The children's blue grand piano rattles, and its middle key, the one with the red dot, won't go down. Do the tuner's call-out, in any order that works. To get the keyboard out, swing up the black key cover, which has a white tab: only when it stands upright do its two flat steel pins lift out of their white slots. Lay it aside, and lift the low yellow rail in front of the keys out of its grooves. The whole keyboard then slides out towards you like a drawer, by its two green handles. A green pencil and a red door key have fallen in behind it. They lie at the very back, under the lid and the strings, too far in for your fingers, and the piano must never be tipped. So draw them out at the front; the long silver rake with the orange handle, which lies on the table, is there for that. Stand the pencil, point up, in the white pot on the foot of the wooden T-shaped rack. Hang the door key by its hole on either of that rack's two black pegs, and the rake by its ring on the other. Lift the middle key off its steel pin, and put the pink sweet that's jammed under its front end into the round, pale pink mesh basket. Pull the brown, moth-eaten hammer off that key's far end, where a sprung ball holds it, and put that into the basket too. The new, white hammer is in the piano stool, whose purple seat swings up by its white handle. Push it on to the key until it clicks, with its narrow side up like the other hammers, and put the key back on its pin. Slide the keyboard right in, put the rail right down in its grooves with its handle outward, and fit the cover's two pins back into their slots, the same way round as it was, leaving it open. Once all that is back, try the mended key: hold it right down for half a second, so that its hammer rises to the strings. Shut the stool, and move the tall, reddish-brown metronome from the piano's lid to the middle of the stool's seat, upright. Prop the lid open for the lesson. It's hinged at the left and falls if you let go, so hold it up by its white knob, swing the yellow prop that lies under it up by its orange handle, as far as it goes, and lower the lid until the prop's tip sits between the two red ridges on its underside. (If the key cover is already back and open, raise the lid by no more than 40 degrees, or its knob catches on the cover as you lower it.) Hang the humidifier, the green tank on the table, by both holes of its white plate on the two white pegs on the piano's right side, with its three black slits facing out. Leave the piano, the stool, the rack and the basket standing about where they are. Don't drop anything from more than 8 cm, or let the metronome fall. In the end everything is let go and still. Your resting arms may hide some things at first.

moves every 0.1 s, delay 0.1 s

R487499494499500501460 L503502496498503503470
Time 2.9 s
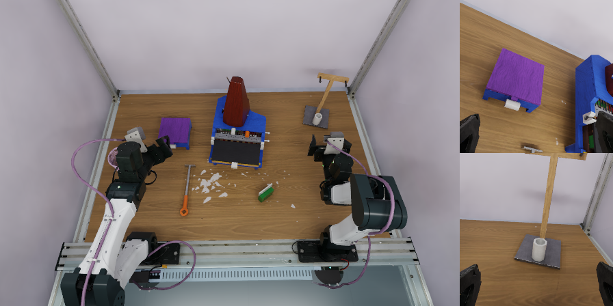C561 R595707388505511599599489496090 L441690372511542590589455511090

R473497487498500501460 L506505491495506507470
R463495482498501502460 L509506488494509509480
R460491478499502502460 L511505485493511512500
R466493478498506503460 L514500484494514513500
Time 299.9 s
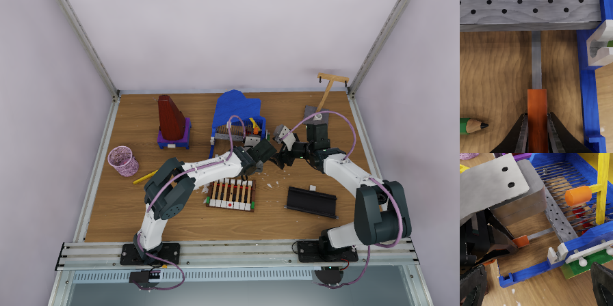C561 R540708375423553537545502590080 L523727374508582556599499487014

L498502499
hold
hold
hold
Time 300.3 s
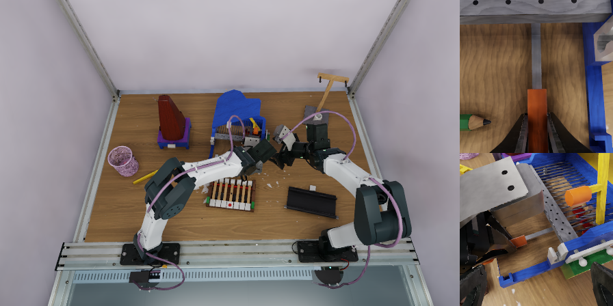C561 R540708375423553537545502590080 L522728373507583555599500487014

L499500494
L498499488499501499490
L495500483
L492500479
L489500475
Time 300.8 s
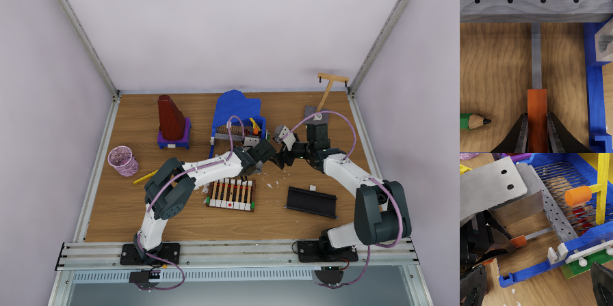C561 R540708375423553537545502590080 L522728373507583555599500488014

L489500472
L492500470
L493501470
L495501470
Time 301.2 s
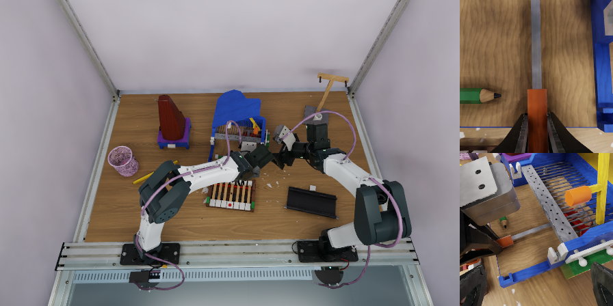C561 R540708375423553537545502590080 L520728368507583555599499489014

L495501469
L496501469
L496501469
L496501469
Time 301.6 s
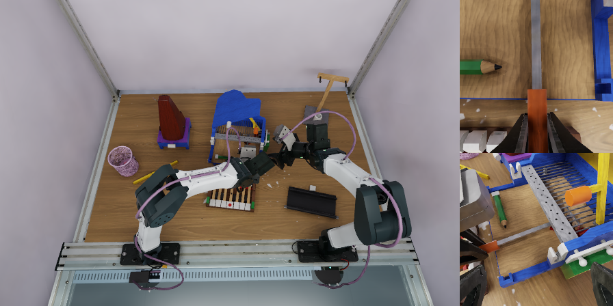C561 R540708375423553537545502590080 L519728363507583555599499490014

L496501469
L495500468
L494501468
L492501469
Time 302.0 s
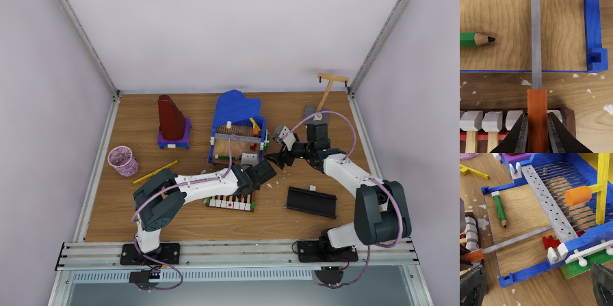C561 R540708375423553537545502590080 L520728356508583555599499489014

L491501471
L491501471
L490501471
L489502472
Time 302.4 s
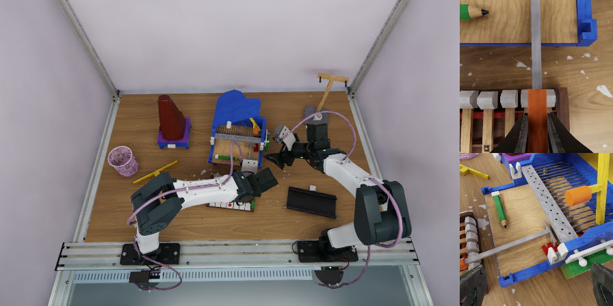C561 R540708375423553537545502590080 L521728350509583555599498488014

L488502475499500503490
L488502478500500503490
L489502482500501503490
L489502483500501503490
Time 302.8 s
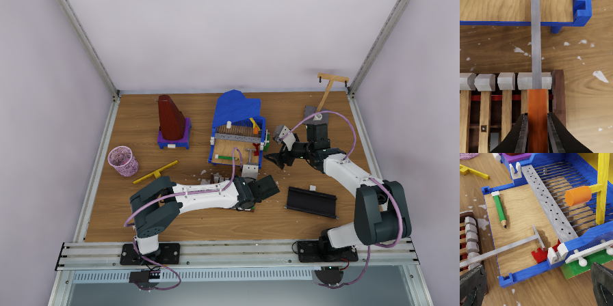C561 R540708375423553537545502590080 L521728345509583555599497489014

L489502482499501503490
L489502481499501503490
L489502480499502503490
L489502483500502503490
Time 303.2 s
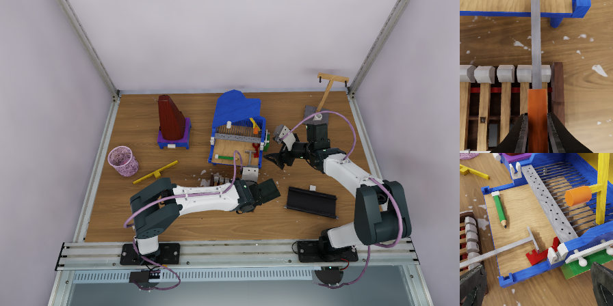C561 R540708375423553537545502590080 L521728343508583555599497489014

L490502486500502503490
L490502488500502503490
L490502490499502503490
L490501490499502503490
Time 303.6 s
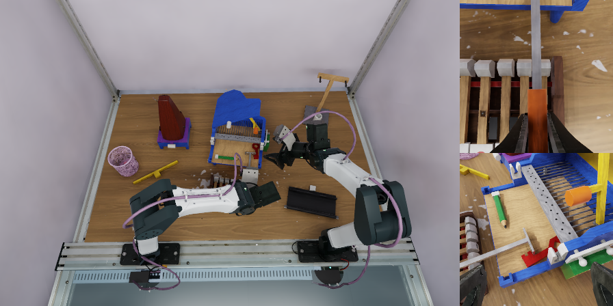C561 R540708375423553537545502590080 L521728341508583555599497490014

L490501490499502503490
L491502491500502503490
L493502494
L496502498
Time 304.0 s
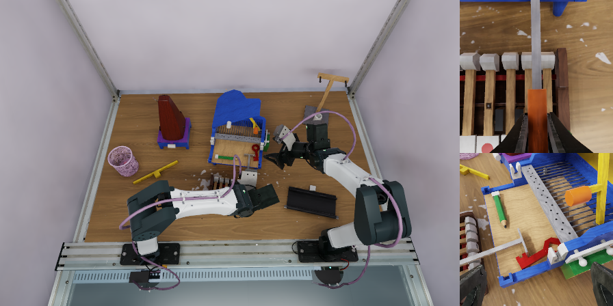C561 R540708375423553537545502590080 L519728339507583555599499488014

L498501500
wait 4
L497501498
L495502495
L493502492
